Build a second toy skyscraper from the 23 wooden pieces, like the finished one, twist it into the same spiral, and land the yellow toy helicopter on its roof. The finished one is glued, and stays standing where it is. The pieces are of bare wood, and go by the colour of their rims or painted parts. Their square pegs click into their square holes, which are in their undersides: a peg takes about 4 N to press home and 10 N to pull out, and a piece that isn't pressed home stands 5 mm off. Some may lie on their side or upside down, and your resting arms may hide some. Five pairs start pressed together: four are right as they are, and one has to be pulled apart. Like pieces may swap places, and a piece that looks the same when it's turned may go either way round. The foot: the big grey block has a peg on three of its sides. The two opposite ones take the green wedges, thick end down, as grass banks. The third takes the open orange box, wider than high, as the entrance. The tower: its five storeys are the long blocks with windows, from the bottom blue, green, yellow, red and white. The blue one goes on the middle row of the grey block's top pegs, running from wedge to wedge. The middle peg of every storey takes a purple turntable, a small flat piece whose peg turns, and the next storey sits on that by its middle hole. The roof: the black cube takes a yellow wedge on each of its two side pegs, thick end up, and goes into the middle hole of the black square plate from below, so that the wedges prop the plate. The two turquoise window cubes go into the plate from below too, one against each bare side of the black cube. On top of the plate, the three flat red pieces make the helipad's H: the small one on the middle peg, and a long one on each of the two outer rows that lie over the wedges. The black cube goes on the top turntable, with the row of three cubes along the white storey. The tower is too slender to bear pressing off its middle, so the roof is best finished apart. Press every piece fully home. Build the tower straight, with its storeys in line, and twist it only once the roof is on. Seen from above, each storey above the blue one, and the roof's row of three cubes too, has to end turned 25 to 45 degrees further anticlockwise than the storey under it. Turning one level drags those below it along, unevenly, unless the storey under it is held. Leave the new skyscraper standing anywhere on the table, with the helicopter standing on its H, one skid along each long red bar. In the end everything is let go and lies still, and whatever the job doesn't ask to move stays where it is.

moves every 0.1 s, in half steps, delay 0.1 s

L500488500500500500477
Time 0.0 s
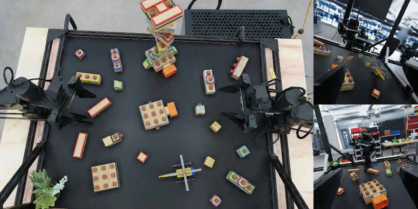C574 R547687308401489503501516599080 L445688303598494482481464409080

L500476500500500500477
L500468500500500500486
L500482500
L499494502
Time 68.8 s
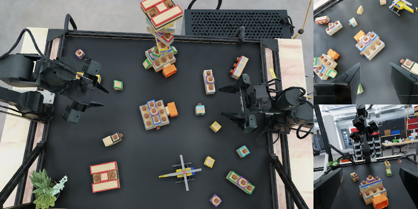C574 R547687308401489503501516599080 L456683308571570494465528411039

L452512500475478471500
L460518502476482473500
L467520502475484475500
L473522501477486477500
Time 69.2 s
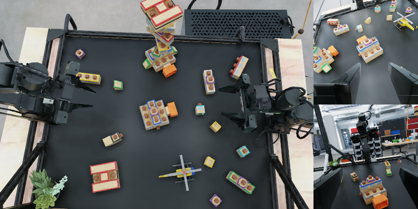C574 R547687308401489503501516599080 L447685308584553495483518403039

L477520500478488480500
L483520502482490481500
L489518501483492485500
L492514500487494488500
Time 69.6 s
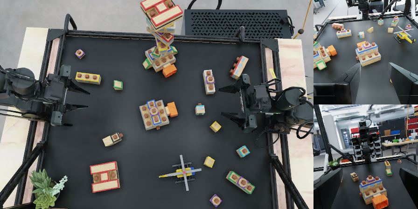C574 R547687308401489503501516599080 L443688308592539495493505400039

L494512500490498491500
L498508501495498495500
hold
hold
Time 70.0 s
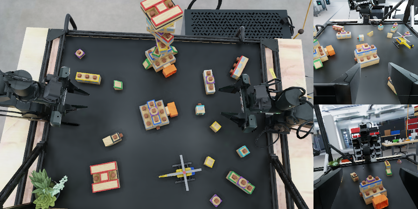C574 R547687308401489503501516599080 L442690308594533495495500400039

hold
hold
hold
R500488500500500500478
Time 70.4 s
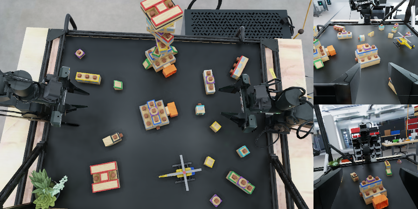C574 R547687308401489503501516599080 L442690308594533496496500400039

R500476500500500500478
R500468500500500500486
R500484500
R500494500
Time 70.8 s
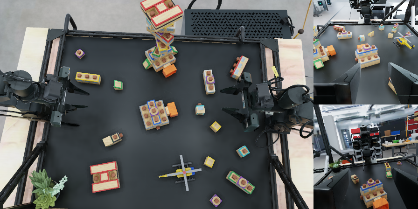C574 R547683308401489503501516599058 L442690308594533496495500400039

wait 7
R500500500
R496496499501500498500
R492490498502498494500
R488482497504498493500
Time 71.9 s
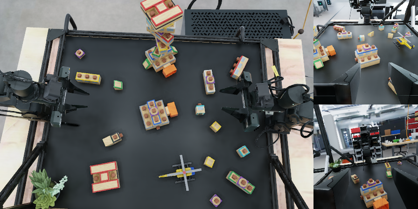C574 R547683308400491502501516599058 L442690308594533496495500400039

R486480498503498490500
R479478494503496488500
R472474497505496487500
R466472497506494485500
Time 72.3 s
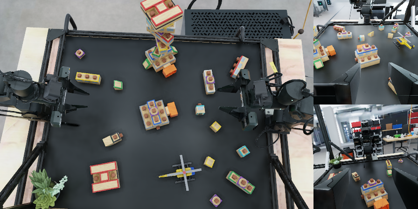C574 R543679307400498500500514599058 L442690308594533496495500400039

R457472497506494483500
R449474497507492481500
R441478495507492479500
R433482497507492479500
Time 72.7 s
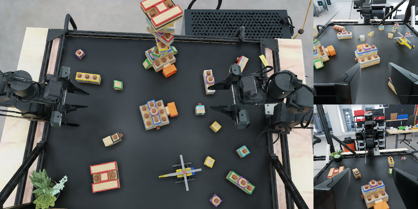C574 R534674307401511496497510599058 L442690308594533496495500400039

R423490492508490477500
R417496495508490477500
R411504491508488477500
R408516488508486477500
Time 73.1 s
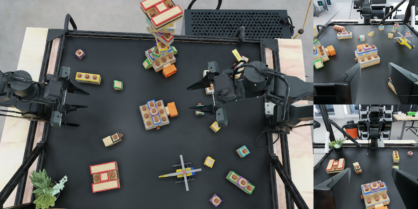C574 R518674306405529490491507599058 L442690308594533496495500400039

R402524487510486478500
R401536485510486478500
R402546481510486478500
R404556481510486478500
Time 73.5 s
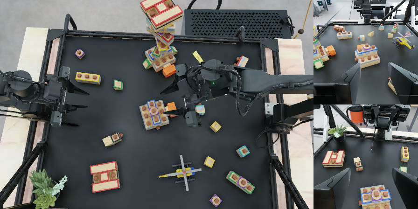C574 R499680303412545483482503598058 L442690308594533496495500400039

R407566478508486477500
R413574475507484479500
R420580473509486480500
R427584473509486482500
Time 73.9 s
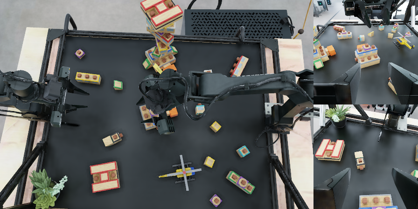C574 R481695299423559477472501596058 L442690308594533496495500400039

R436586475507486481500
R444586475506486483500
R455582474506488485500
R463578476505490487500
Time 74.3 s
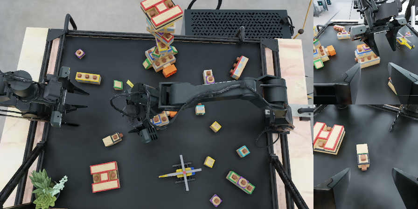C574 R469713293434570473463500593058 L442690308594533496495500400039

R469570477505490489500
R475560483504492491500
R483546485504492493500
R488536489502494494500
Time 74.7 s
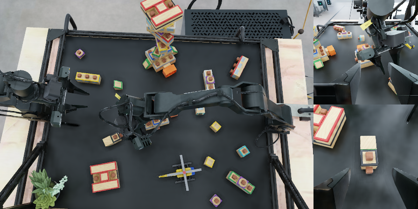C574 R464727289441576471457501590058 L442690308594533496495500400039

R493520494
R496504499
hold
hold
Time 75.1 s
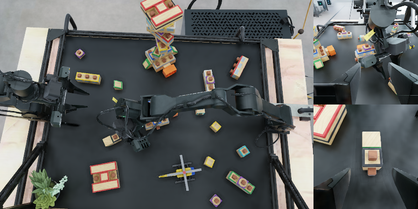C574 R463731288443577470455501589058 L442690308594533496495500400039

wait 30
R493504496
R487506495501500502500
R489506495
R492508498
R493510496
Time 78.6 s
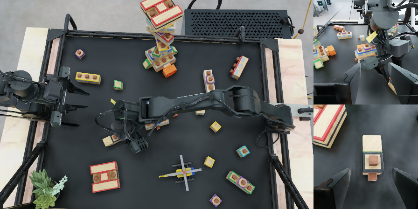C574 R461731287443576471454500589058 L442690308594533496495500400039

R490510497
R491510496
R493508496
R494508498
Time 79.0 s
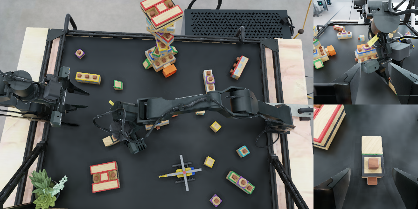C574 R460733287443576471454500589058 L442690308594533496495500400039

R493508496
R495508497
R494506498
R494506498
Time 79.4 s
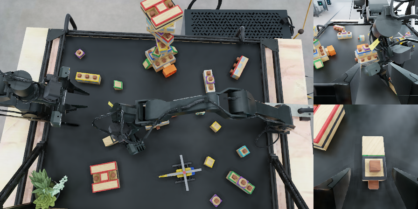C574 R459735286443577471454500589058 L442690308594533496495500400039

R492508498
R493508496
R492508498
R494506498
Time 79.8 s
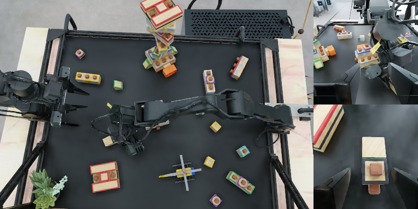C574 R457737285443576471454500589058 L442690308594533496495500400039

R495506497
R498504499
hold
hold
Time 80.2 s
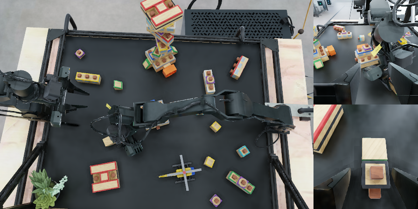C574 R457737285443576471454500589058 L442690308594533496495500400039

hold
hold
R500502500500500500460
R500500500498500499460
R501500502500500500460
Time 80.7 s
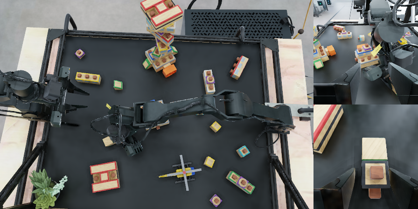C574 R457737285443577471455500589039 L442690308594533496495500400039

R499500502500500500469
R501500498500500500469
R500500500500500500469
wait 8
L500488500500500500519
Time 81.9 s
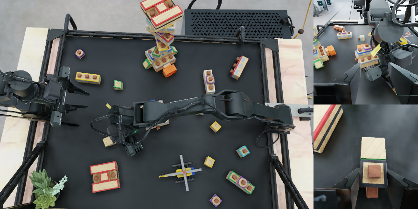C574 R457737285443577471455500589032 L442690308594533496495500400039

L500476500500500500518
L500468500500500500512
L500470500
L500470500
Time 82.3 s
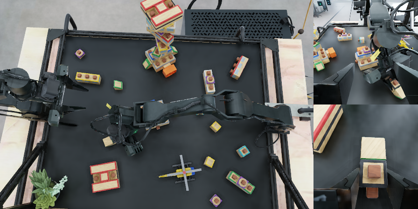C574 R457737285443576471455500589032 L442686308594533495495500400056

L500470500
L499482502
L500482500
L500478500
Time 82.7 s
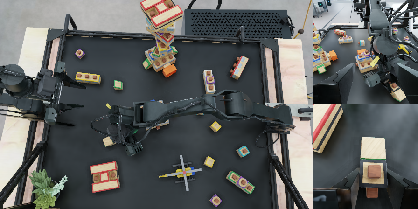C574 R457737285443576471455500589032 L442681309594533496496500400056

L501470498
L500470500
L500470500
L500470500
